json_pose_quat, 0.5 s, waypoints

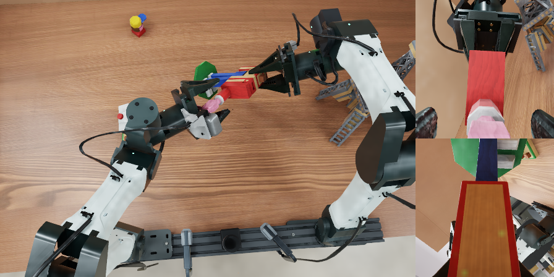R 339 -74 231, -6 96 -27, -63 -25 -74, 31. L 293 11 242, 44 -89 -8, -66 -26 -71, 63. Camera -4 50 883, 31 -1 -95, -7 -100 -1
{"right": {"position": [0.339, -0.074, 0.231], "rotation": [0.560, -0.757, 0.250, 0.225], "gripper": 0.031}, "left": {"position": [0.293, 0.011, 0.242], "rotation": [0.110, 0.427, -0.597, 0.670], "gripper": 0.063}}

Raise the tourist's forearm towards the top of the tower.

{"right": {"position": [0.336, -0.075, 0.247], "rotation": [0.572, -0.751, 0.245, 0.221], "gripper": 0.015}, "left": {"position": [0.293, 0.010, 0.242], "rotation": [0.109, 0.426, -0.595, 0.673], "gripper": 0.023}}
